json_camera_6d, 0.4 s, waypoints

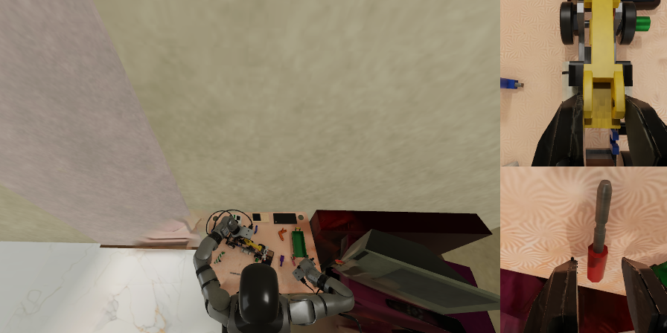R 318 524 1044, 34 39 85, -57 -64 52, 28. L -22 394 1034, 49 71 51, -39 70 -60, 24. Camera 1145, 2 -64 -77
{"right": {"position": [0.318, 0.524, 1.044], "rotation": [-0.750, 0.662, -0.003, -0.566, -0.639, 0.521], "gripper": 0.028}, "left": {"position": [-0.022, 0.394, 1.034], "rotation": [0.782, -0.092, -0.616, -0.389, 0.700, -0.599], "gripper": 0.024}}

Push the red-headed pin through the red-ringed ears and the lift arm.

{"right": {"position": [0.320, 0.524, 1.046], "rotation": [-0.748, 0.664, -0.001, -0.567, -0.638, 0.521], "gripper": 0.026}, "left": {"position": [-0.022, 0.394, 1.034], "rotation": [0.782, -0.092, -0.617, -0.390, 0.700, -0.599], "gripper": 0.000}}
